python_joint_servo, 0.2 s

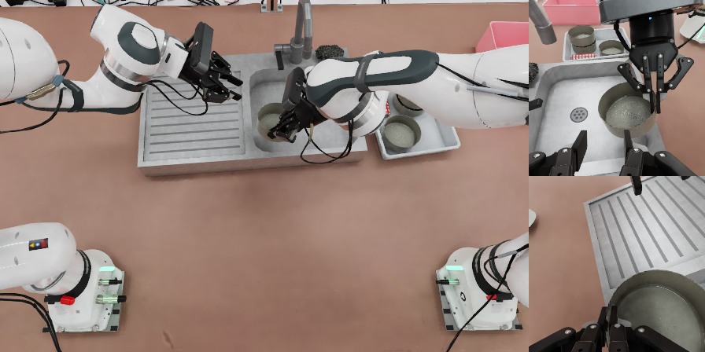R joints 36 17 16 -125 75 155 -89, 360 15 176, -5 67 -74, 96 -18 -23, 7. L joints 11 8 -45 -130 -67 140 114, 449 108 252, -4 -77 -64, -100 5 0, 42. Camera -99 33 1037, 36 1 -93, 0 -100 -1
right.servo_j([0.633, 0.291, 0.283, -2.174, 1.305, 2.703, -1.561])
right.gripper.move(0.007)
left.servo_j([0.192, 0.139, -0.781, -2.262, -1.175, 2.445, 1.984])
left.gripper.move(0.042)

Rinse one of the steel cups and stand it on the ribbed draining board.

right.servo_j([0.690, 0.275, 0.296, -2.205, 1.234, 2.816, -1.615])
right.gripper.move(0.000)
left.servo_j([0.142, 0.230, -0.788, -2.229, -1.173, 2.533, 1.992])
